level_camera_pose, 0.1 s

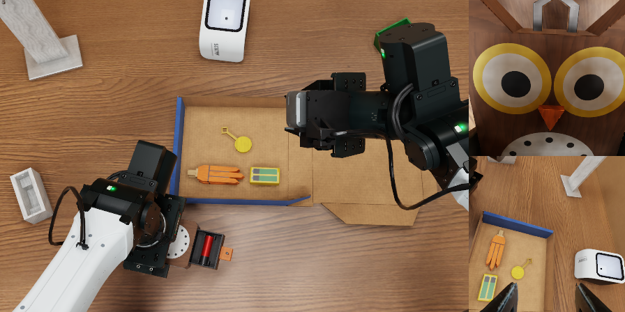R 56 631 275, -78 56 28, -1 -45 89, 39. L -146 834 142, 8 100 0, 19 -2 98, 77. Camera 905, -4 95 32, 100 4 0
R514658319422556528499455589039 L463708285508600500519498598077

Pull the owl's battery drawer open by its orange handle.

R514658319422556528499455589040 L460715283500600500519500598056
